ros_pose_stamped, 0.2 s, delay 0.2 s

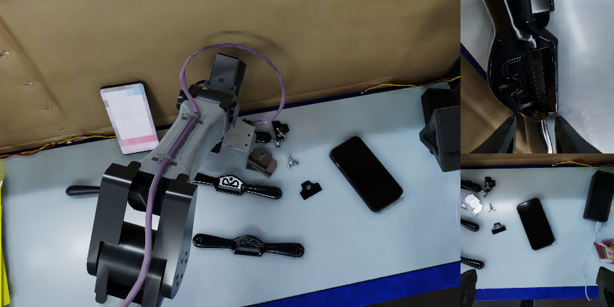R 276 -276 318, 47 -1 -88, -1 -100 1, 90. L 503 28 19, 40 10 -91, -84 44 -32, 29. Camera 112 50 739, 41 -8 -91, -19 -98 0
right_pose: {position: {x: 0.2763, y: -0.2755, z: 0.3183}, orientation: {x: 0.970, y: -0.003, z: 0.243, w: 0.005}}
right_gripper: {position: 0.0896}
left_pose: {position: {x: 0.5035, y: 0.0283, z: 0.0190}, orientation: {x: -0.526, y: 0.824, z: -0.065, w: 0.200}}
left_gripper: {position: 0.0291}

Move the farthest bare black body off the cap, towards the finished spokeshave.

left_pose: {position: {x: 0.5054, y: 0.0289, z: 0.0191}, orientation: {x: -0.526, y: 0.824, z: -0.064, w: 0.200}}
left_gripper: {position: 0.0281}
